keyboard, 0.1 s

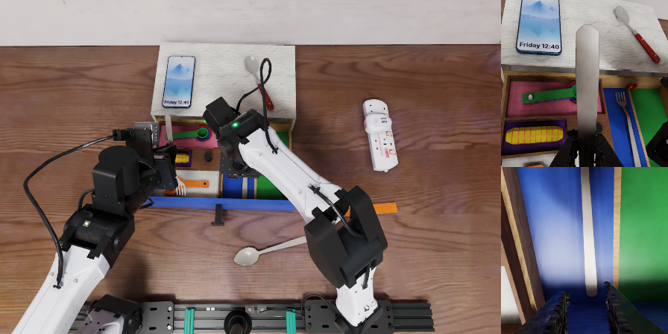R -11 775 257, -1 100 5, 100 1 -4, 24. L -164 658 262, 29 56 78, 95 -27 -15, 10. Camera 866, 1 95 32, 100 -1 0

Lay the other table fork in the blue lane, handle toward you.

R> r9 k2 e2 j3 L> d17 r4 s3 i5 e8 l1 x10
